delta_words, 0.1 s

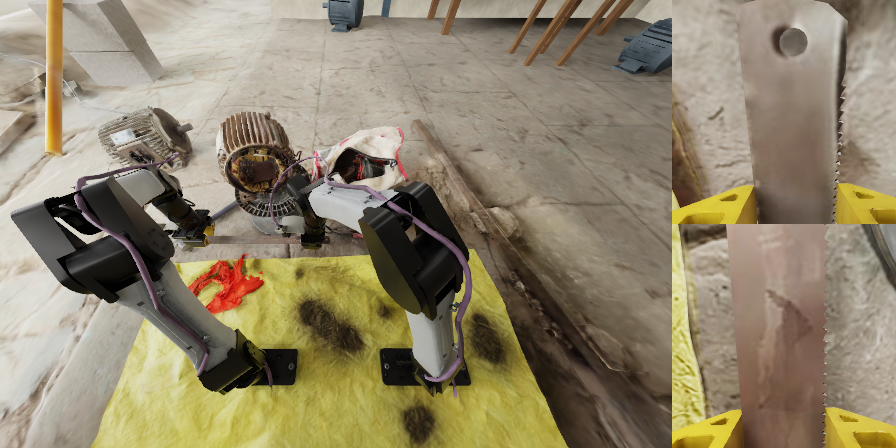R -80 548 278, -19 98 5, 1 -5 100, 30. L -423 552 284, 1 100 -8, 1 8 100, 30. Camera 582, 0 85 52, 100 0 0

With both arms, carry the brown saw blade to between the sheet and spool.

R right 3 down 2 away 8 tipaway 1 ccw 1 tipright 1 close 30 L right 2 up 3 away 1 tipnear 1 close 30
